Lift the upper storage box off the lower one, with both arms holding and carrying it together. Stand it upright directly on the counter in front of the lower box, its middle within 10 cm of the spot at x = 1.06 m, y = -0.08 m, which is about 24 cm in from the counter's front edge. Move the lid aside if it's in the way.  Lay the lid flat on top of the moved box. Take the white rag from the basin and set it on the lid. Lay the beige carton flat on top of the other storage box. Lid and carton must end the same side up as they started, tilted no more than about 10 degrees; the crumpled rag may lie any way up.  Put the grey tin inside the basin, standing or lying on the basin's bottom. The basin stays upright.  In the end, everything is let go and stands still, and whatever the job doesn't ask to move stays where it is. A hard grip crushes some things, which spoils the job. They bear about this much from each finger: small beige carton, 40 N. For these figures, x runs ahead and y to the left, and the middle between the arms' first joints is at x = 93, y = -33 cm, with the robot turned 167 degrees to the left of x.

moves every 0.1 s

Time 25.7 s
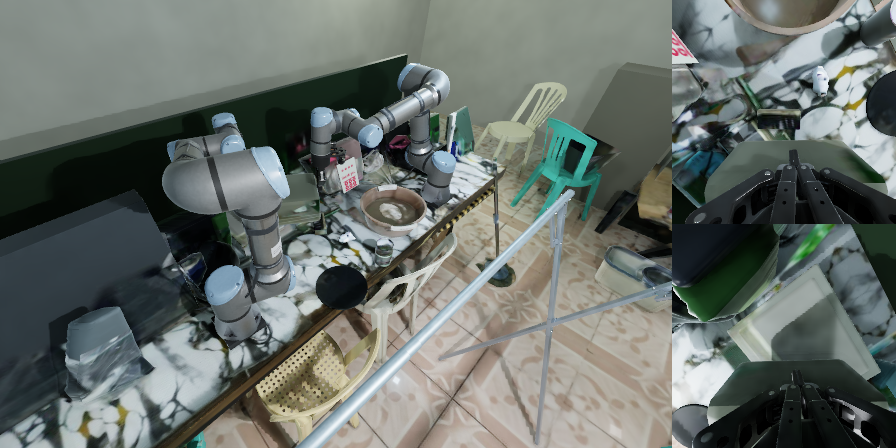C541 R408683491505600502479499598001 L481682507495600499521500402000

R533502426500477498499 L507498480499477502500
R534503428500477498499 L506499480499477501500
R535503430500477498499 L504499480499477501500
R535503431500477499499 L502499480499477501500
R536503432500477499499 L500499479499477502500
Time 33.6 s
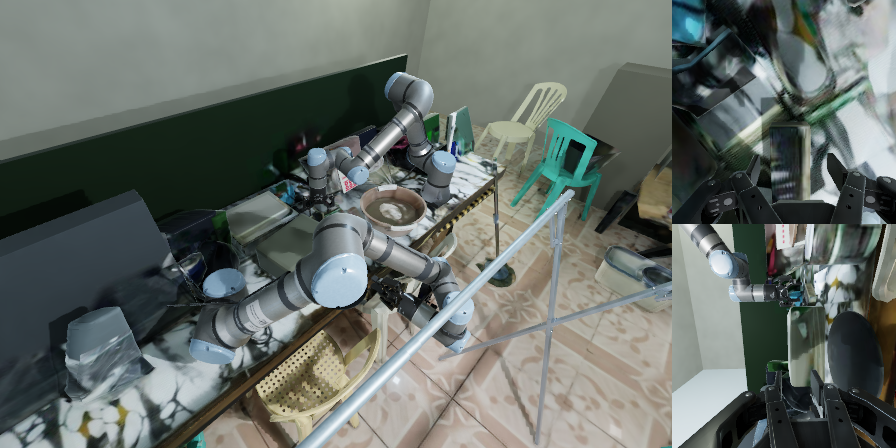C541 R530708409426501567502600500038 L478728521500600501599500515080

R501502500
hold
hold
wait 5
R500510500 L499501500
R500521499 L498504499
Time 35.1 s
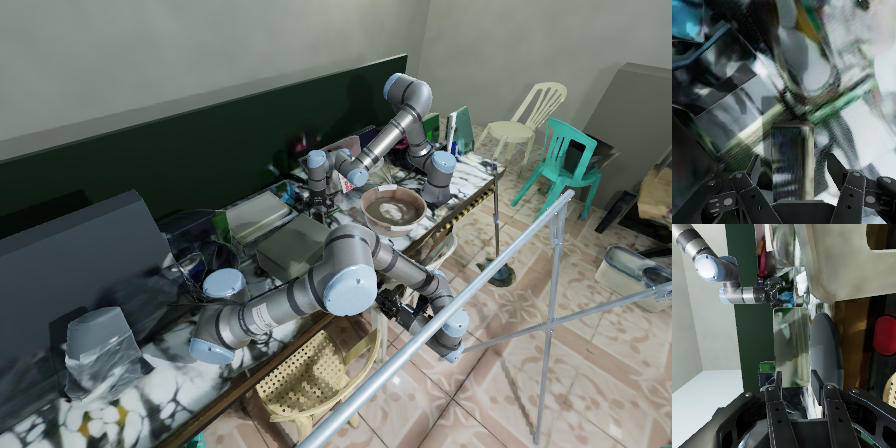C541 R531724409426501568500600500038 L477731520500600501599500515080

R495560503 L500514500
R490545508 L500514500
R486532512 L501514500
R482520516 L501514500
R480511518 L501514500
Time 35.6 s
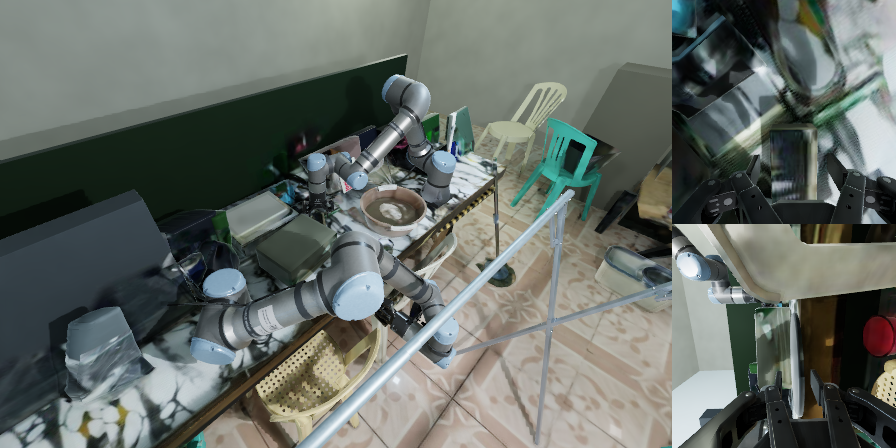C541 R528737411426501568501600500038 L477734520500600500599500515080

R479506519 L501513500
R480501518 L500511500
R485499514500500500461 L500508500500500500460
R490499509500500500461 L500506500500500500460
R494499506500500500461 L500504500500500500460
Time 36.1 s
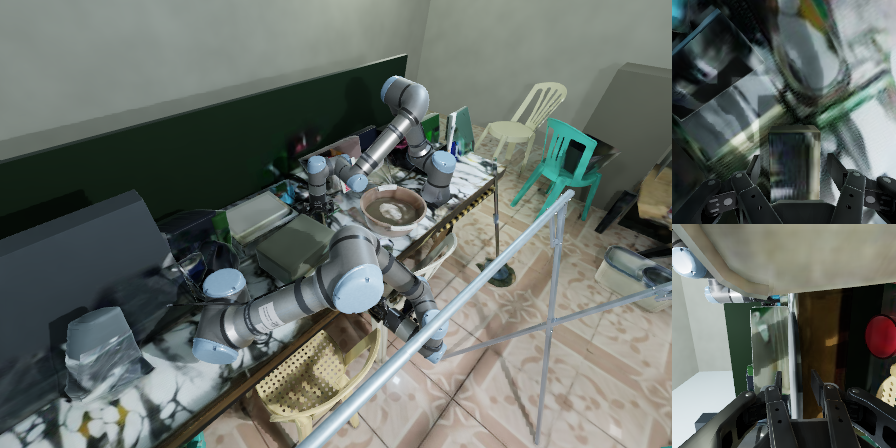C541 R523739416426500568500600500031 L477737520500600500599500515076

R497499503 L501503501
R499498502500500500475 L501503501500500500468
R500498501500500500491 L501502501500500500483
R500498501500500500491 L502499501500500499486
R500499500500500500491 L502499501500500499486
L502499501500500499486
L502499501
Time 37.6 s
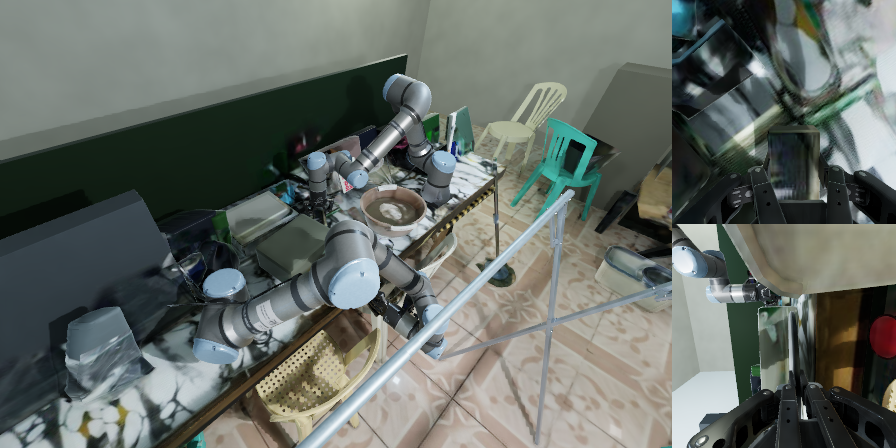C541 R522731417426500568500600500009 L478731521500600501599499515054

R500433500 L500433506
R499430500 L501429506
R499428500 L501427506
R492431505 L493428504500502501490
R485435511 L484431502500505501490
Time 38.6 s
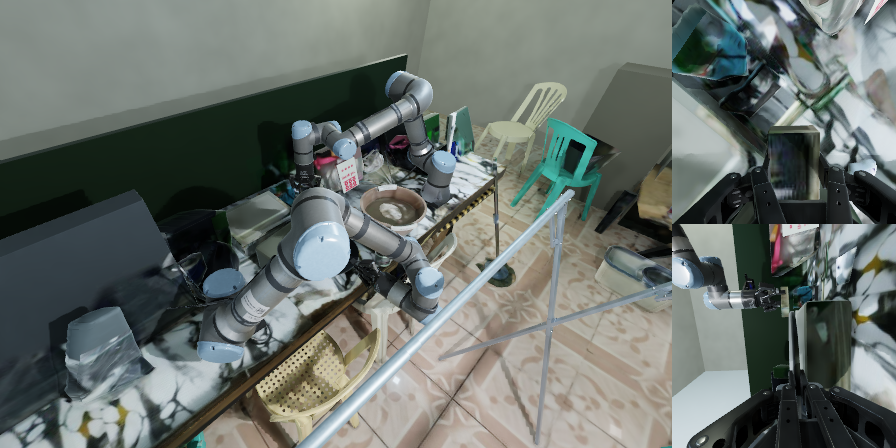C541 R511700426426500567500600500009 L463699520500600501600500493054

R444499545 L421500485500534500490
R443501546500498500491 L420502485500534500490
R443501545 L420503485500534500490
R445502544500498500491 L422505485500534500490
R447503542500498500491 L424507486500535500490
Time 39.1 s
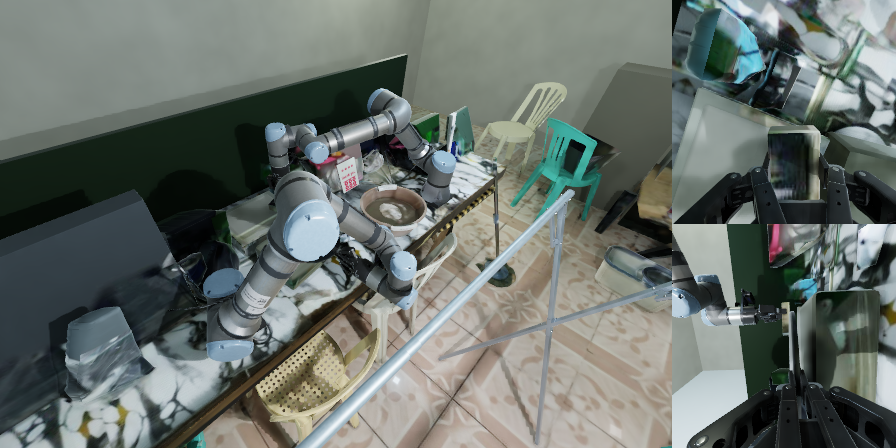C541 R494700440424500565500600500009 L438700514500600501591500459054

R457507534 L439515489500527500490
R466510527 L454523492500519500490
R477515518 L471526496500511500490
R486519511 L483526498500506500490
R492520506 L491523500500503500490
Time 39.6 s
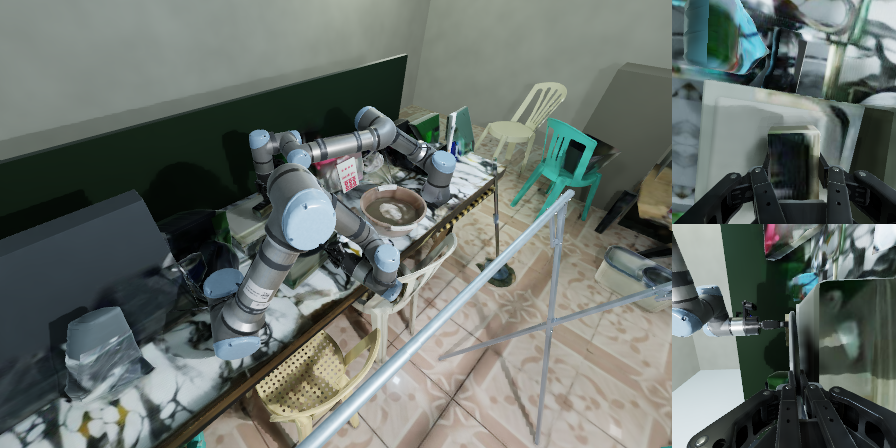C541 R484703447424500564500600500009 L425706512500600501581500442054

R496521503 L495520501
R498517502 L498514501
R499512501 L499510501
R499508501500499500520 L500506501500500500523
R499505500500499500520 L500504501500500500523
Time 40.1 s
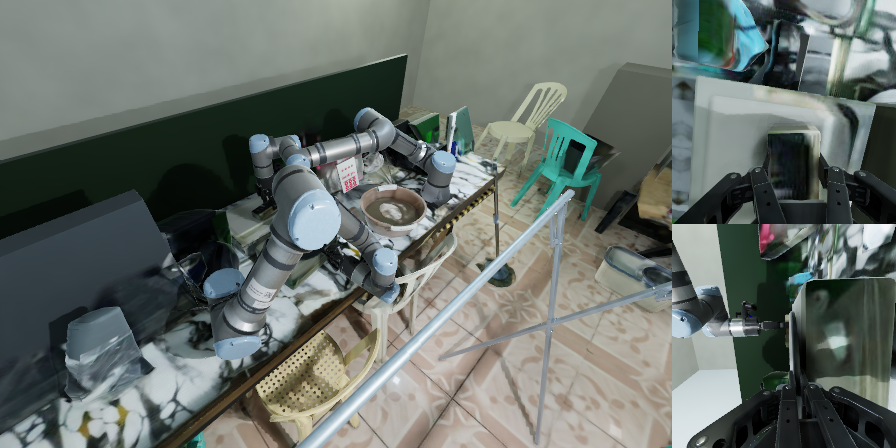C541 R484707448423500564500600500009 L424710512500600500581500441054

R500504500500499500520 L500502501500500500523
R500502500500500500520 L500501501500500500523
R500501500500500500511 L500500501500500500521
L499500501500500500505
hold
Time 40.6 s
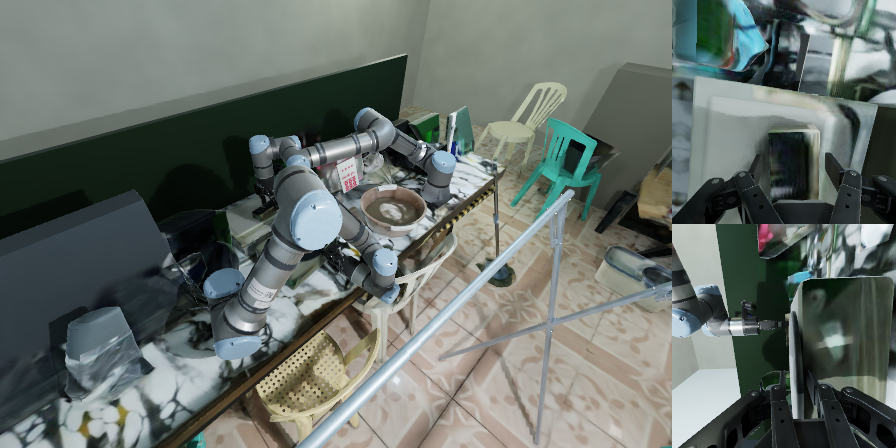C541 R483708448423500564500600500028 L424711512500600501581500441077

hold
hold
hold
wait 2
R506500495 L501488500
R512500490 L501476500
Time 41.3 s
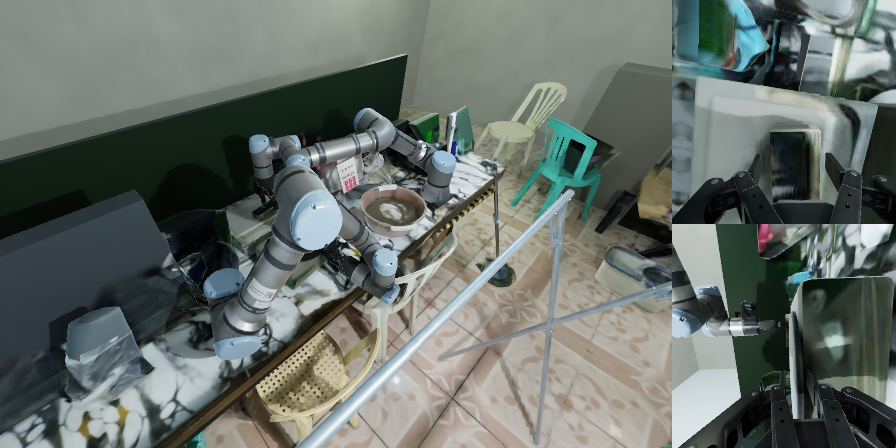C541 R484708448423500564500600500028 L424710512500600501581500441077

R518499485 L505456500
R522500481 L509438501
R521497475 L534440503500490500500
R518494471 L558446505499480500500
R510487463 L585463507499471500500
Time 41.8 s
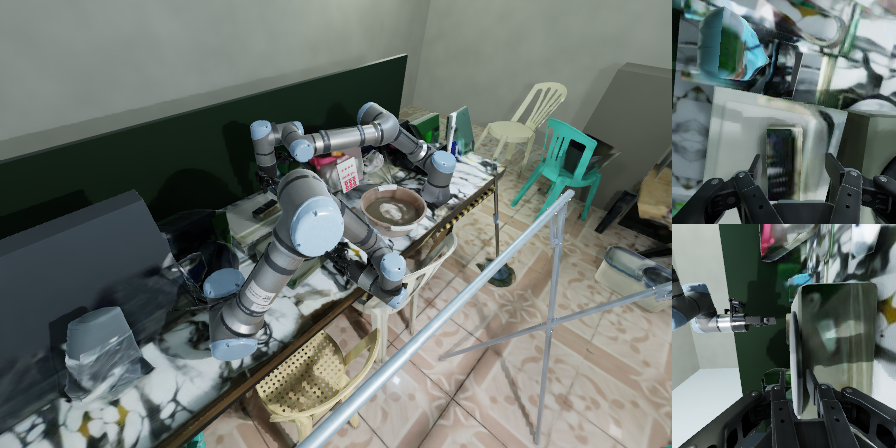C541 R489707442423500564500600500028 L431695513501600501585500447077

R503481456 L603478509499464500500
R497475450 L615488510499461501500
R494471447 L622495511500459501500
R492473452 L625498512500459501506
R492477458 L626500513500458500506
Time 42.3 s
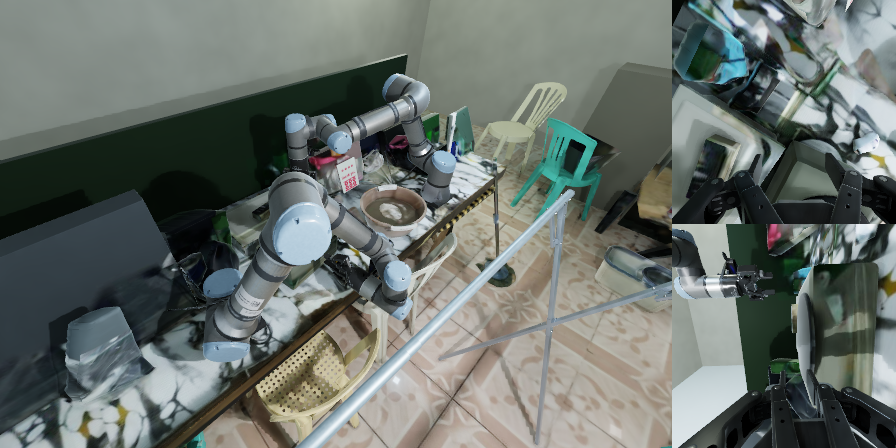C541 R489700428423500564500600500028 L464691516500600500599500484077

R494484471 L626500513500458500507
R496490481 L626500513500458500507
R497494489 L626501513500458500506
R498497494 L626502513500458500500
R499499497 L624506513499457500500
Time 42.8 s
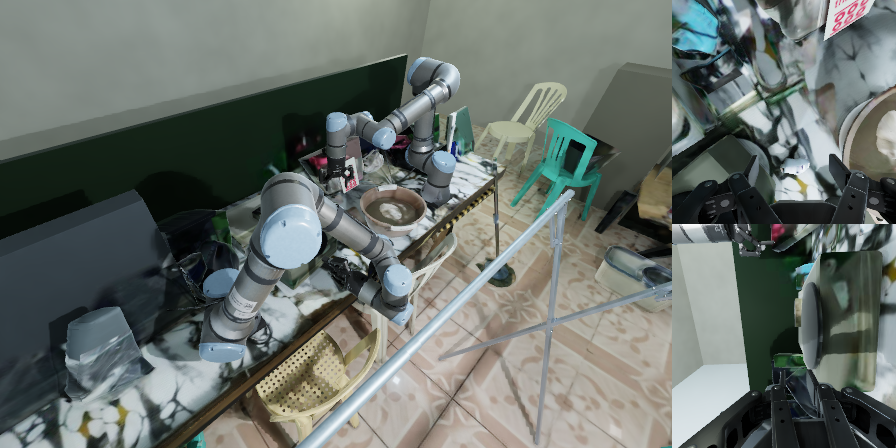C541 R488697422423500564500600500028 L502691519500600501596499528084

L622511513499457500500
L616518512499467500500
L611523512499477501500
L604531511500487501500
L599537511500493501500
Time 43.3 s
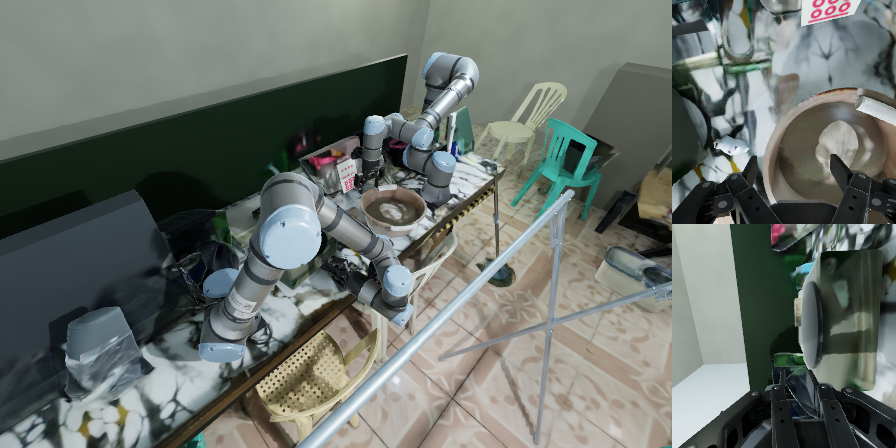C541 R488697422423500564500600500028 L537696522500600500583500556086

L593541510
L588544510
L573538508
L559532507
L540522505
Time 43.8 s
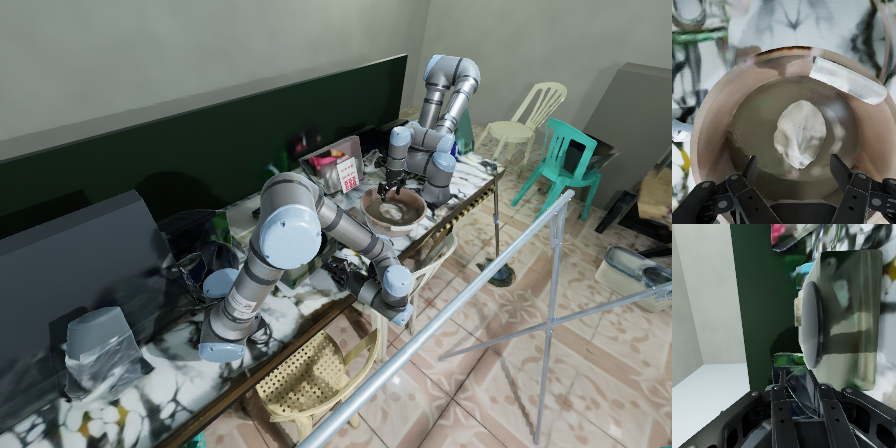C541 R488697422423500564500600500028 L561708525500600501582500558086

L524514503
L513508502
L506504501
L503502501
L502501500
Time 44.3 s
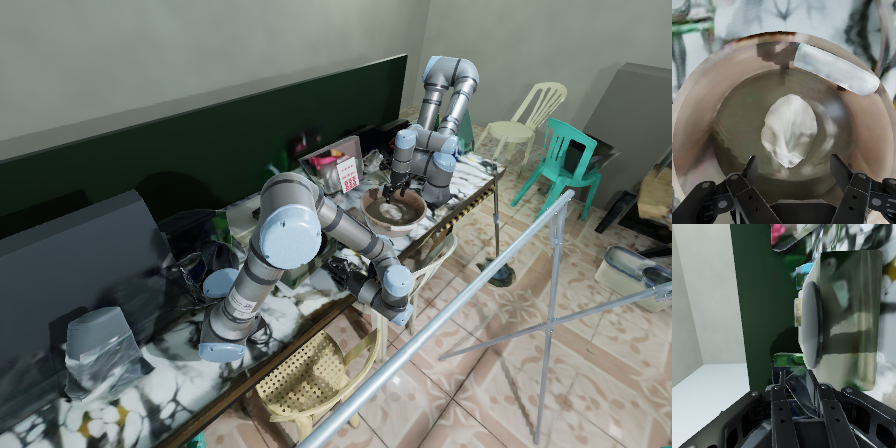C541 R488697422423500564500600500028 L566710526500600501582500558086

hold
hold
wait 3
L496509504
L492519508
L491527510
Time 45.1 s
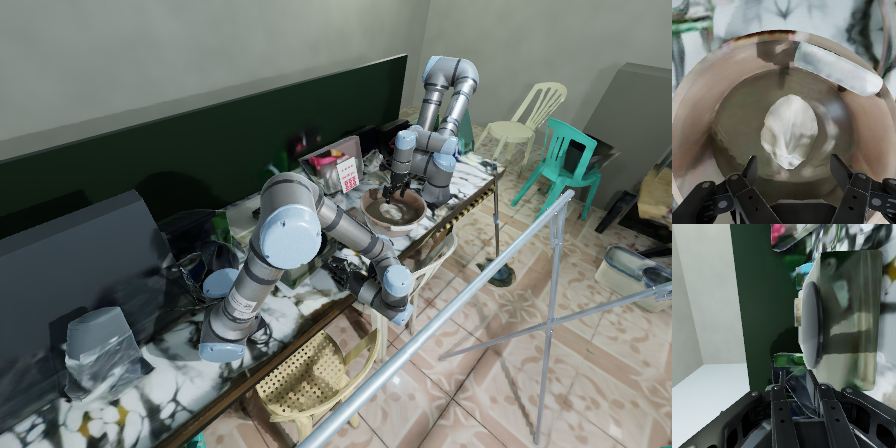C541 R488697422423500564500600500028 L565712526499600500581500558086

L492532510
L494532507
L497531505
L498523503500499499460
L499516502500499499460
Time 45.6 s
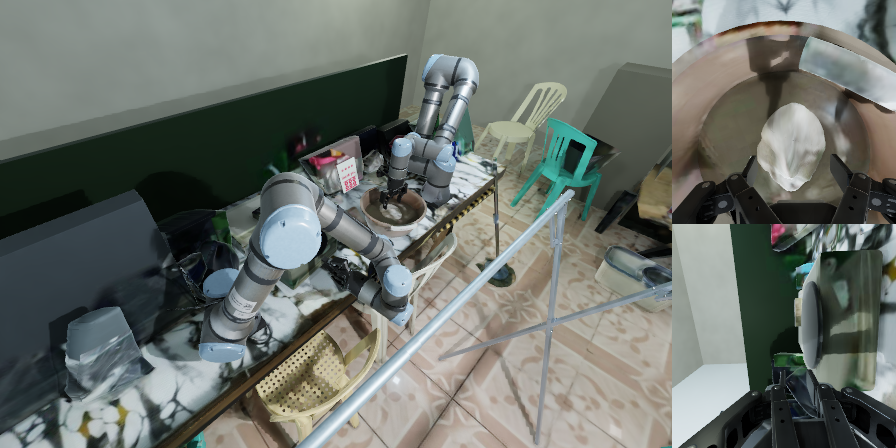C541 R488697422423500564500600500028 L563721528499600500581500558086

L500509501500499499460
L500505501
L500503501500500500460
L500502501500500500460
L501501502501500500460
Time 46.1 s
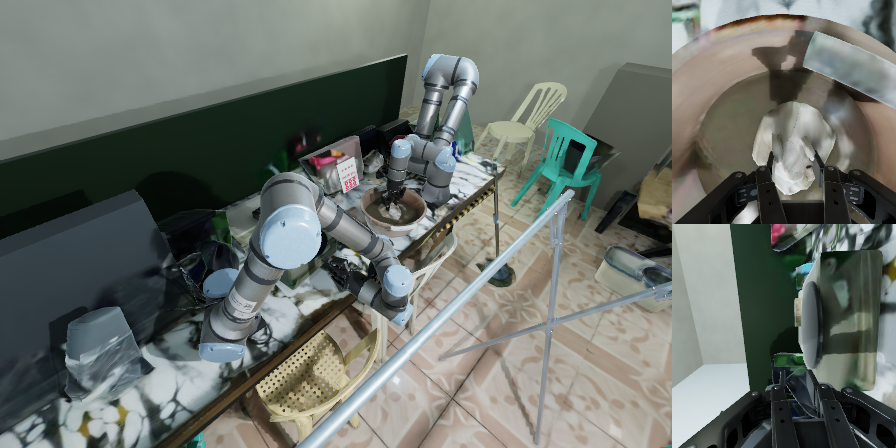C541 R488697422423500564500600500028 L563722528500600499581501559044

L501498502501500500460
L501499502501500500460
L501499502501500500461
L501499501501500500461
L501499501500500500461
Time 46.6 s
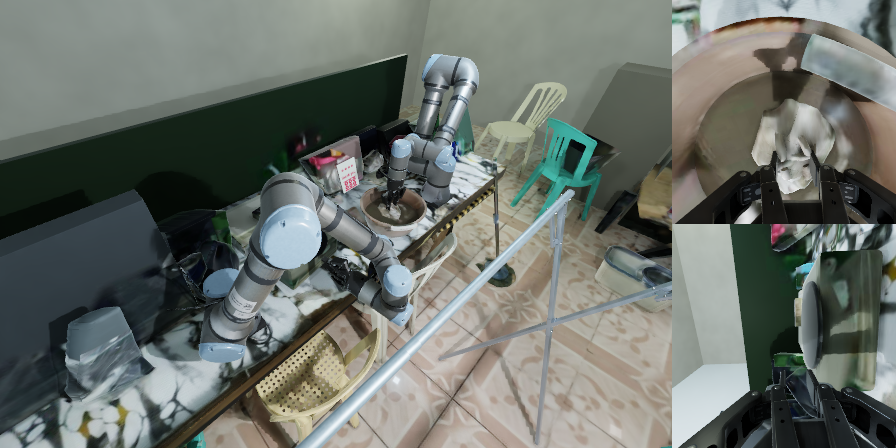C541 R488697422423500564500600500028 L563722528500600500581500559039

hold
hold
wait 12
L499489500
L499477500
L499455500
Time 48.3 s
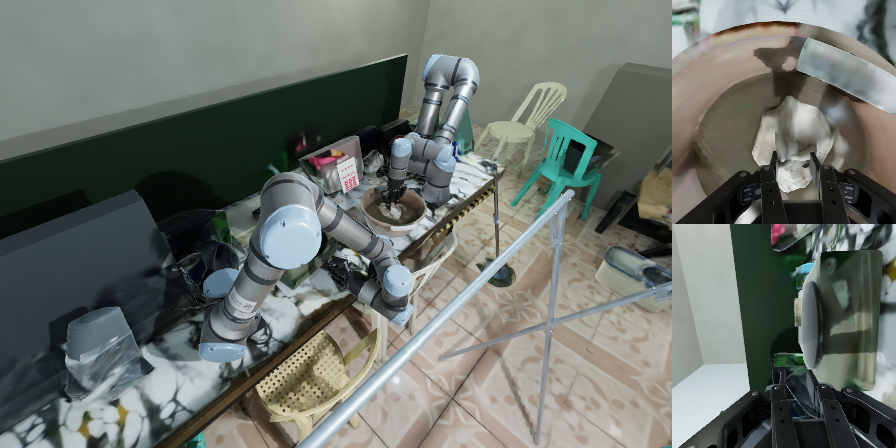C541 R488697422423500564500600500028 L564720529500600500581500559039

L498435498
L498419498
L498408498
L489406491
L479407484
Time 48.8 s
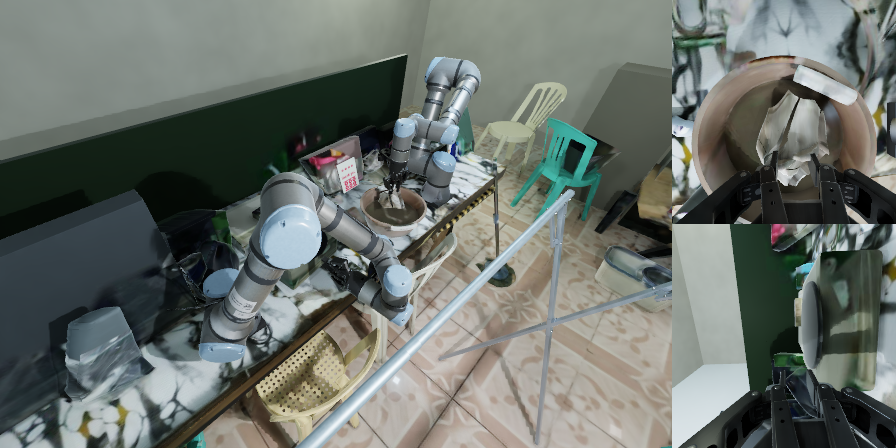C541 R488697422423500564500600500028 L563697528500600500581500559039

L459427469
L441445455
L427466444
L417480437
L412490433
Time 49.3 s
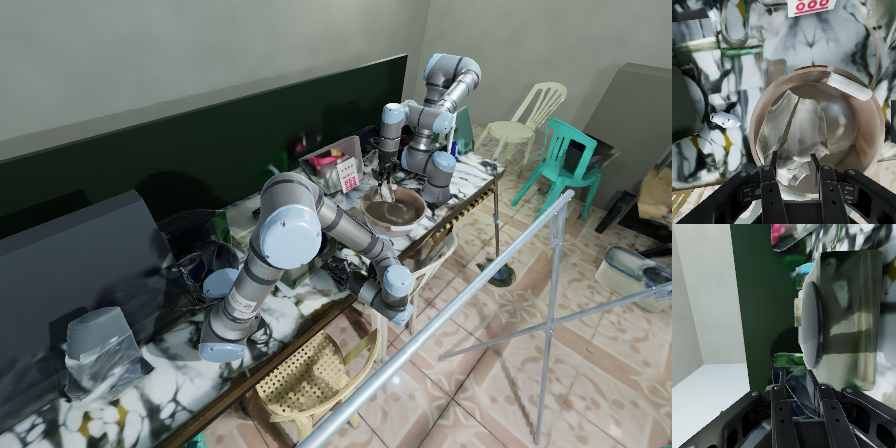C541 R488697422423500564500600500028 L546681515500600500581500559039

L409495431
L408497430
L408499430
L408499430
L408499431
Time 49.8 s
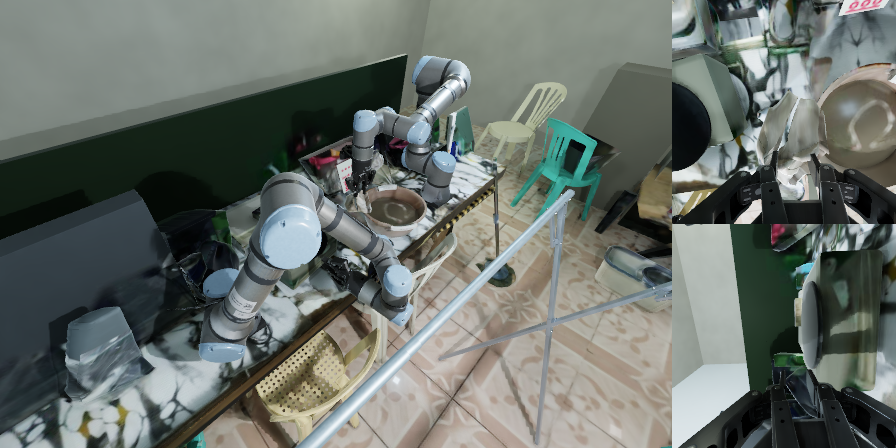C541 R488697422423500564500600500028 L519680494500600500581500559039

L408500431
L408500431500501500490
L408500431
L409500431
L411500433
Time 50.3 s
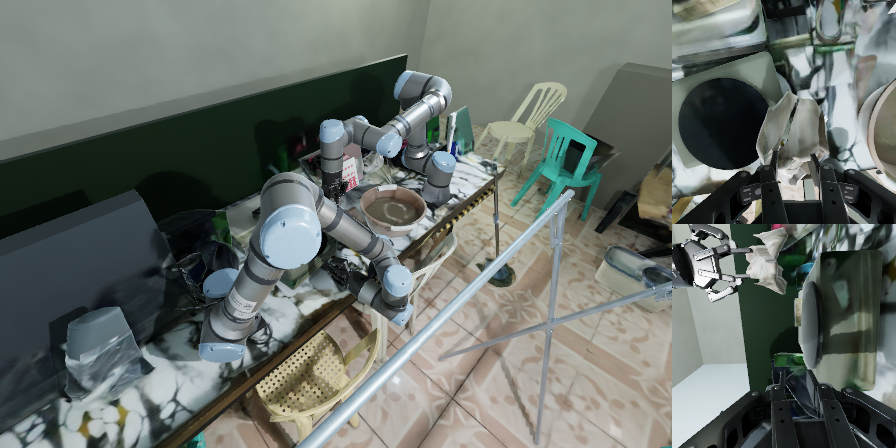C541 R488697422423500564500600500028 L492679473500600500581500558039

L414500435
L426504444
L438507454
L455516467
L469522478
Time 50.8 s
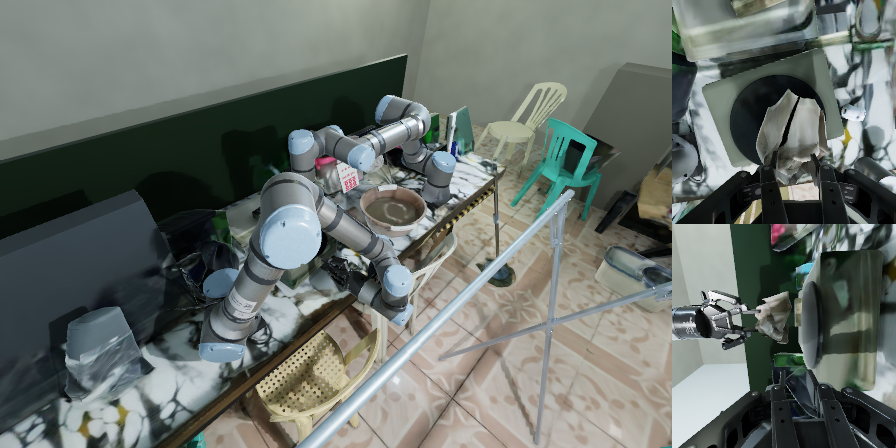C541 R488697422423500564500600500028 L471681457500600500581499558039

L481526487
L489528493
L493521496
L496515498
L497510499500500500539
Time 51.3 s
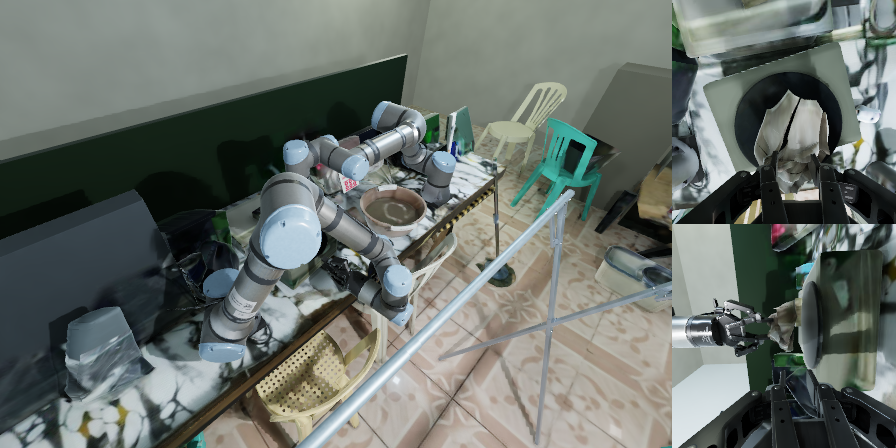C541 R488697422423500564500600500028 L468688454500600500581500558039

L498506499500500500539
L498504499500500500539
L498502499500500501539
L498501499500500501539
L499500500500500501523
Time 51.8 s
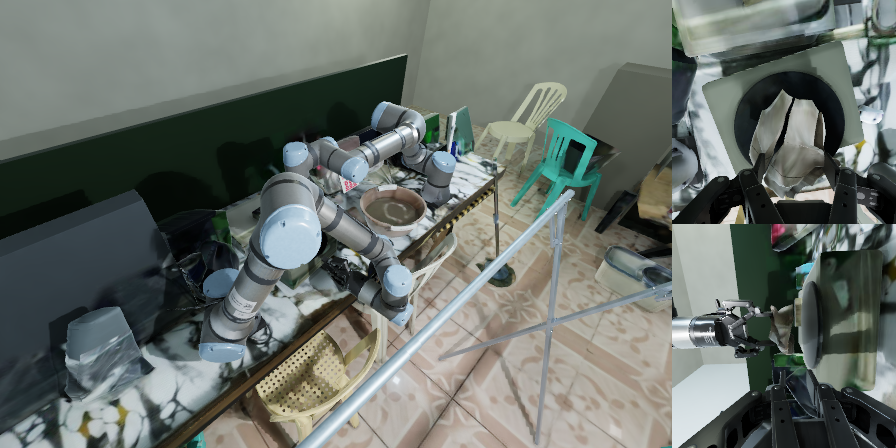C541 R488697422423500564500600500028 L467689454500600500581500558074

L499500500500500500509
hold
hold
hold
hold
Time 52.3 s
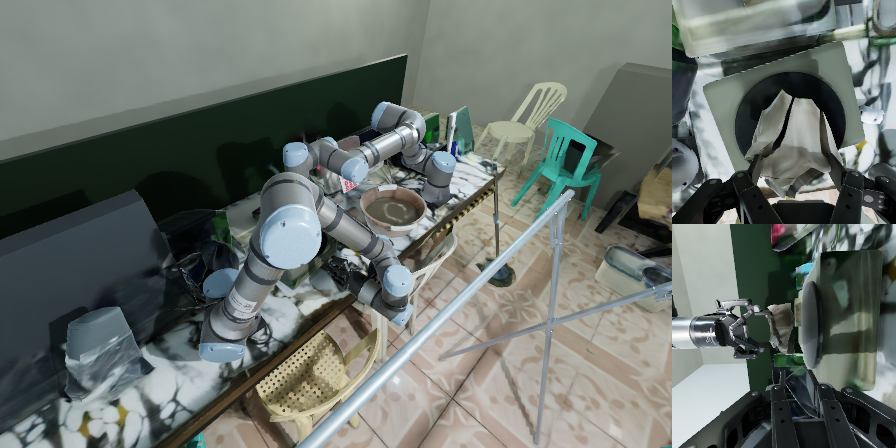C541 R488697422423500564500600500028 L467689454500600500581500558079

hold
hold
hold
hold
hold
hold
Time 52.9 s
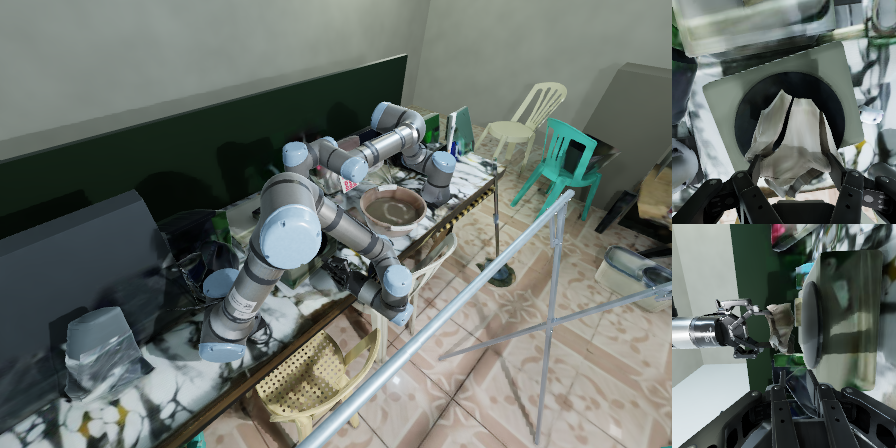C541 R488697422423500564500600500028 L467689454500600500581500558079

hold
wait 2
L500493500
L500486500
L500479500500500500506
L500473500500500500506
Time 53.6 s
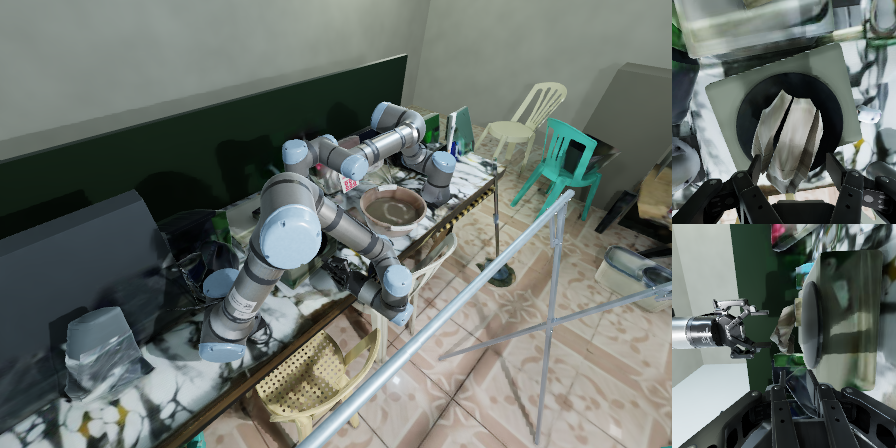C541 R488697422423500564500600500028 L467686454500600500581500558079

L500473500500500500509
L500474500500500500508
L500481500500500500505
L501487500
L501492500
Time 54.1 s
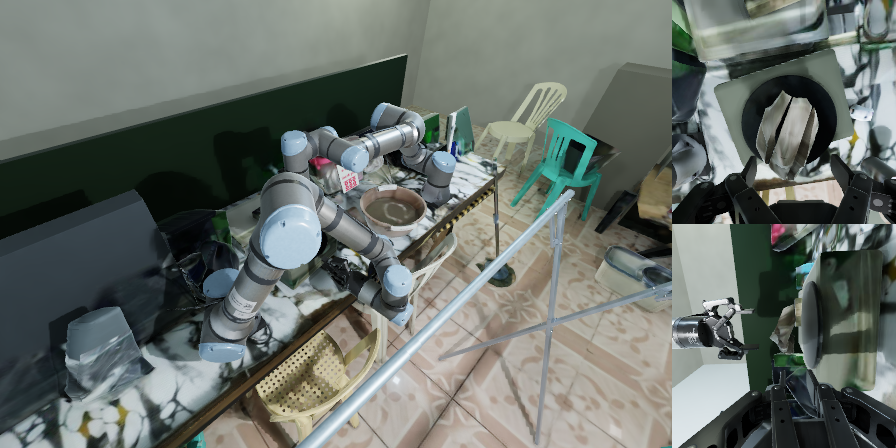C541 R488697422423500564500600500028 L467680454500600500581500558087

L501496500
L500498500
hold
hold
hold
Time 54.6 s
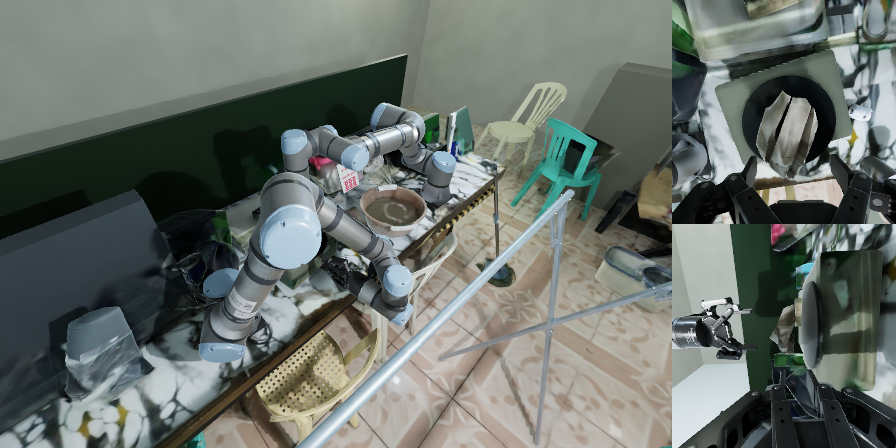C541 R488697422423500564500600500028 L467679454500600500581500558087

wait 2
L513501501
L525501502
L550501503
L572500504
L591501506
L604502508
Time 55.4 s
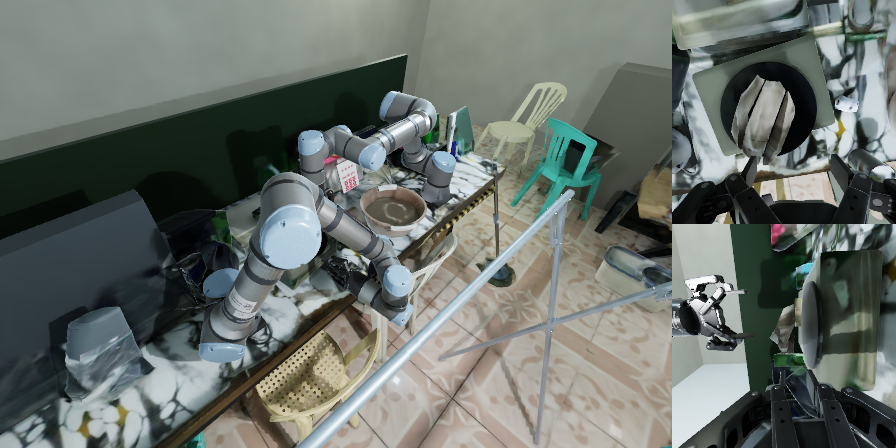C541 R488697422423500564500600500028 L483680455501600501581499558087

L611503509
L615503510
L617507510
L617509511
L610520510499501501500
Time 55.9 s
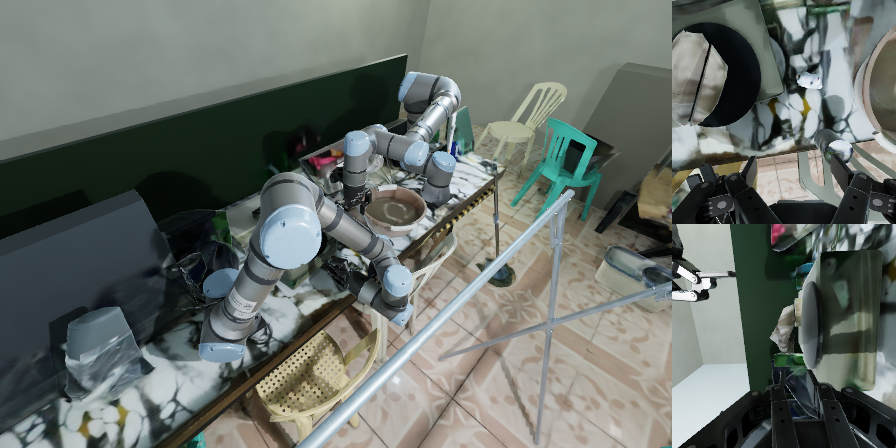C541 R488697422423500564500600500028 L517681457500600501581499558087

L603530510
L585546508
L571559507
L554570506
L543576505
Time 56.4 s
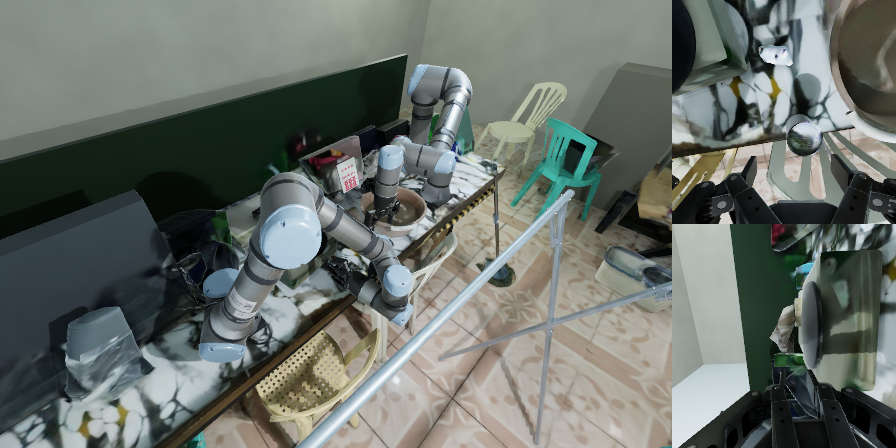C541 R488697422423500564500600500028 L542696459500600500582500557087

L532569504
L524559503
L516542502
L510526501
L505514501
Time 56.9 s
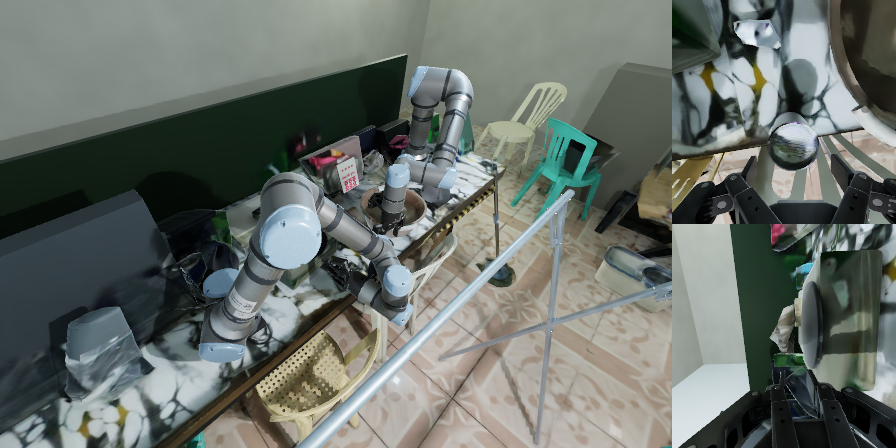C541 R488697422423500564500600500028 L549711460500600500582500557087

L503507501
L501503500
hold
hold
L499497500
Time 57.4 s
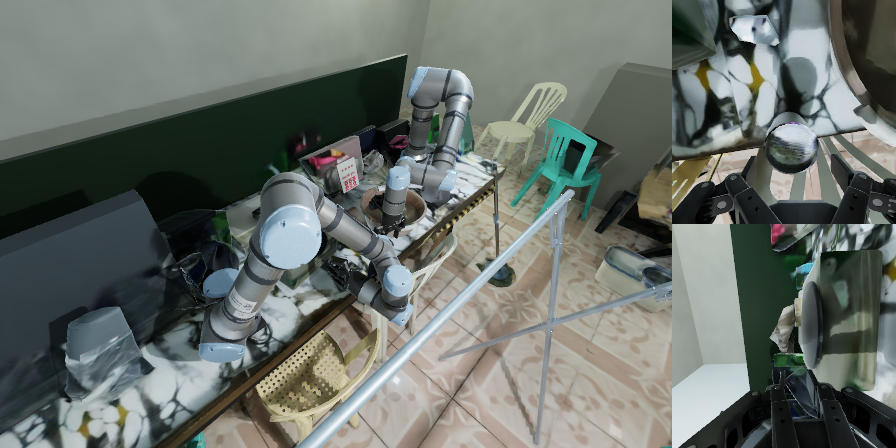C541 R488697422423500564500600500028 L550713460500600500582500557087

L499497500
L499497500
L499497500
L499498500
hold
hold
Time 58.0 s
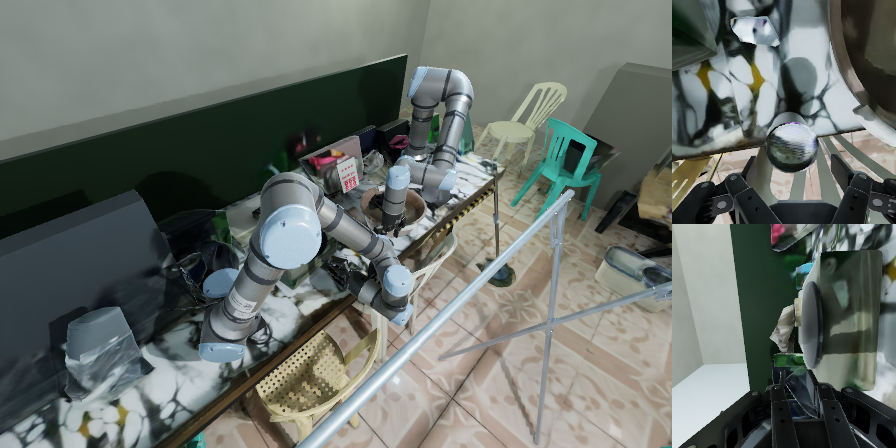C541 R488697422423500564500600500028 L549713460500600500582500557087

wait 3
L498507503
L495514507
L496524507
L497531506
L498534504
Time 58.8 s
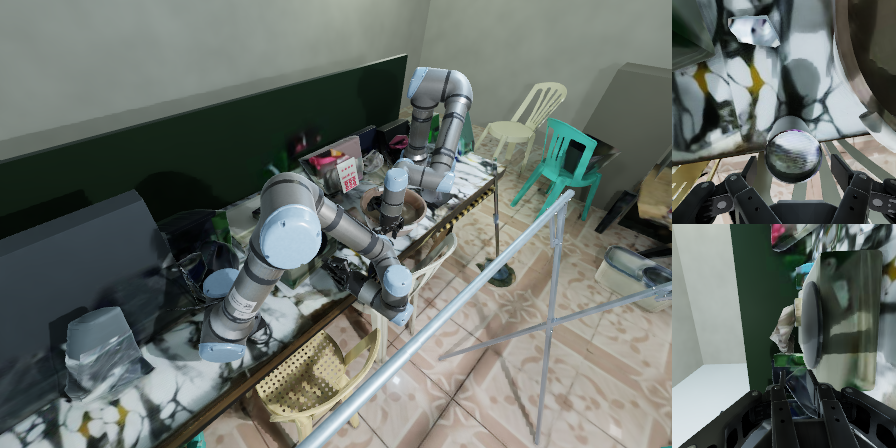C541 R488697422423500564500600500028 L548717461499600499582501557087

L499534502
L500527501501500499465
L500519501501500499465
L500512501501500499465
L500507501
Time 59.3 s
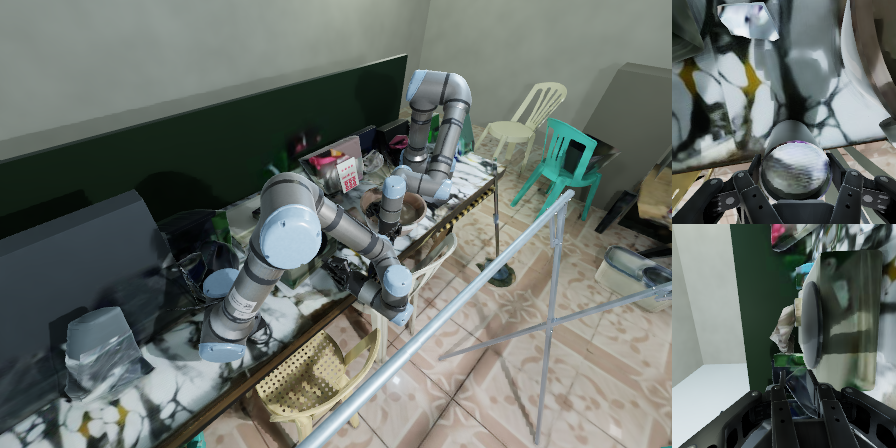C541 R488697422423500564500600500028 L548723462500600500582500557076

L501504501500500500474
L501501502500500500479
L501501501500500500479
L501501502501500500479
L501501502
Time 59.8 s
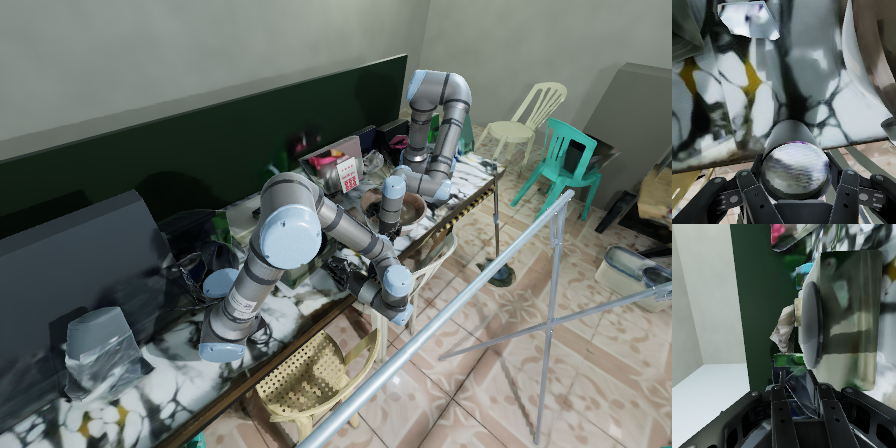C541 R488697422423500564500600500028 L548723462500600499582501557073

L501501502
L501501502
L501501502
L501501502
L501501501
L501501501
L501489501
L501478501
L501455501
L501435499
L501419500
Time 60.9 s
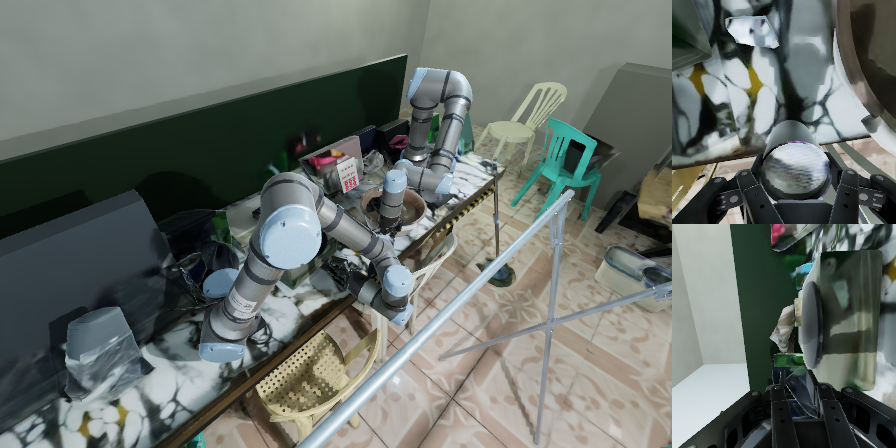C541 R488697422423500564500600500028 L548715462500600501582500557073

L501409500
L504407512
L507408524
L513426550
L518445571
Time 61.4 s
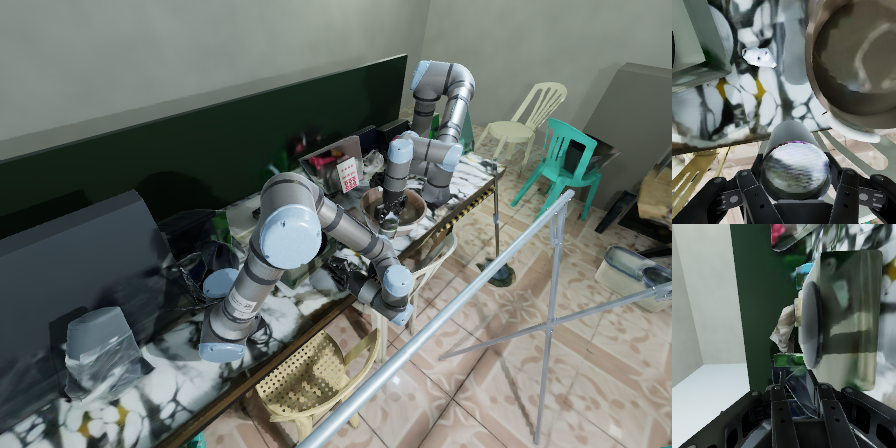C541 R488697422423500564500600500028 L549689467500600500582500557073

L523465589
L526481600
L527491605
L528496608
L526509603
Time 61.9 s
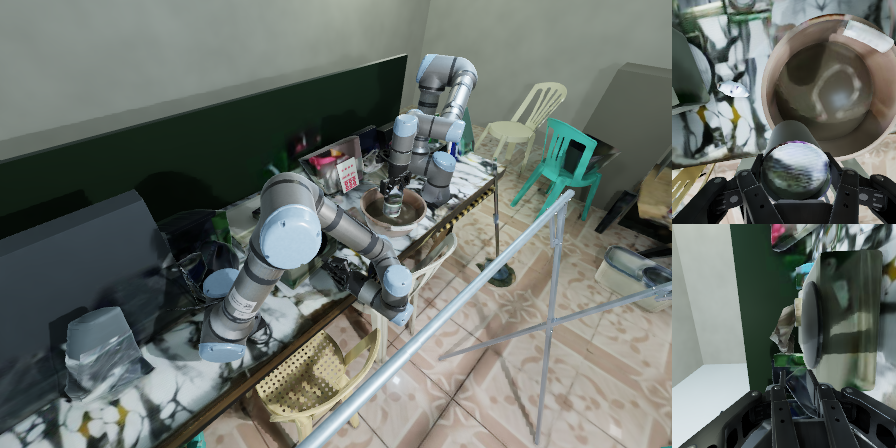C541 R488697422423500564500600500028 L557682496500600500582500557073

L525520597
L520541575
L515558554
L509572532
L505580518
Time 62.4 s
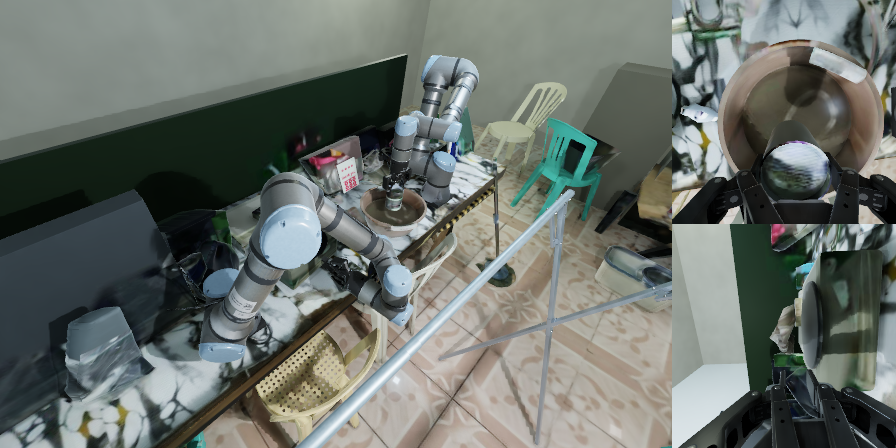C541 R488697422423500564500600500028 L562695517500600500582500557073

L503577510
L501573505
L501559503
L501547502
L501536502
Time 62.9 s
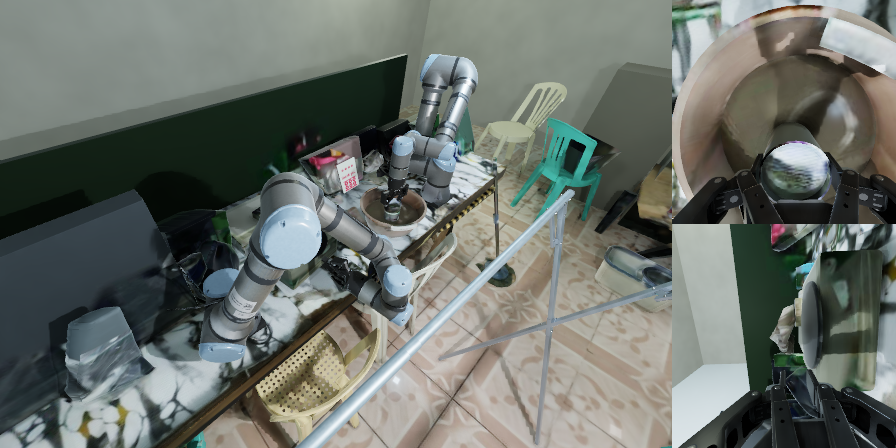C541 R488697422423500564500600500028 L562715519500600500582500557073

L500529501
L500520501
L500513501
L500507501500500500514
L500504500500500500514
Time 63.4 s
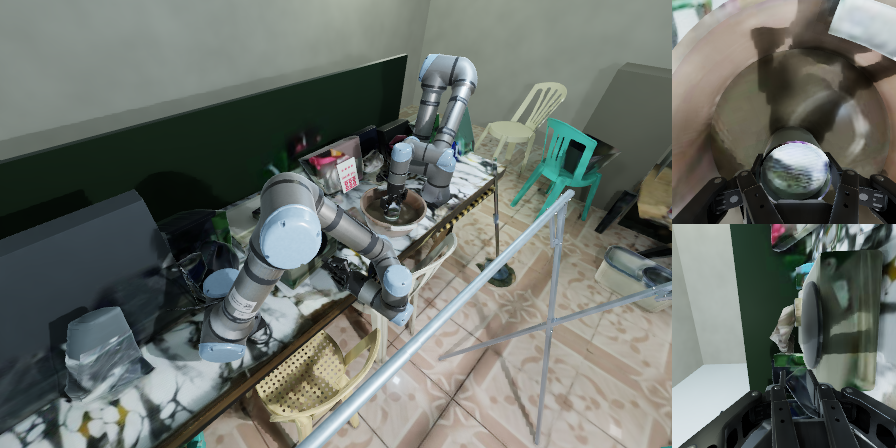C541 R488697422423500564500600500028 L563721519500600500582500557073

L500502500500500500514
L500501500500500500514
L500500500500500500514
hold
hold
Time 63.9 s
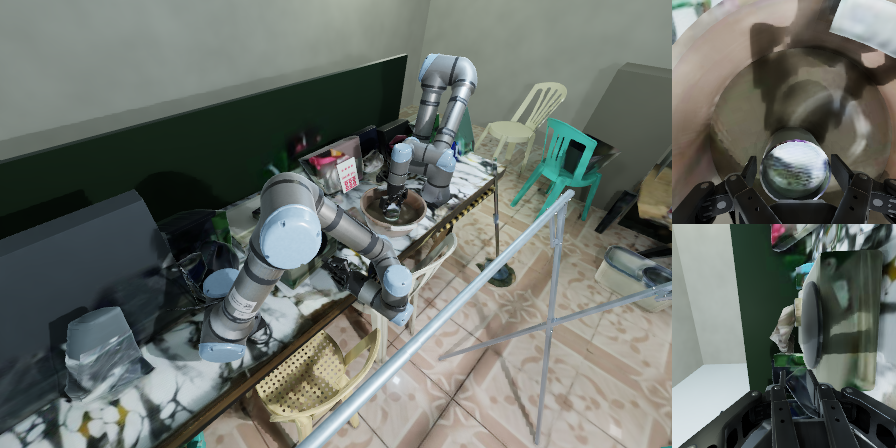C541 R488697422423500564500600500028 L563722519500600500582500557087

L500490500
L500480500
L500461500
L500445500
L500430500
L500421500
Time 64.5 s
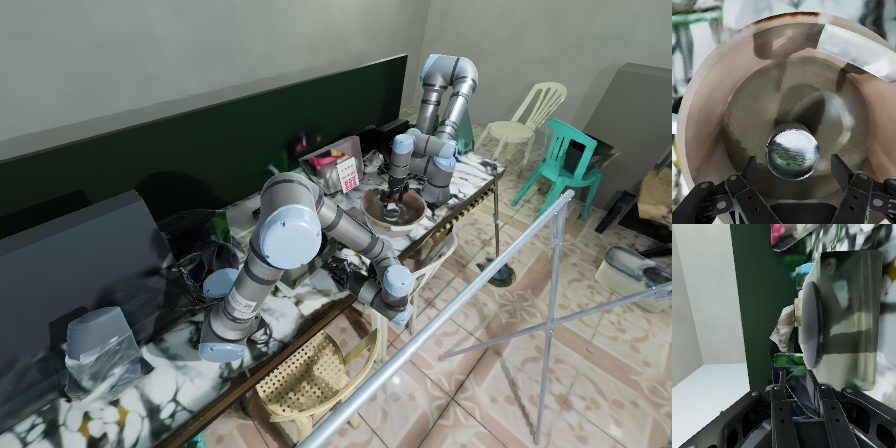C541 R488697422423500564500600500028 L562710519500600500582500557087

L500419500
L500420500
L500433501
L501445501
L501463501
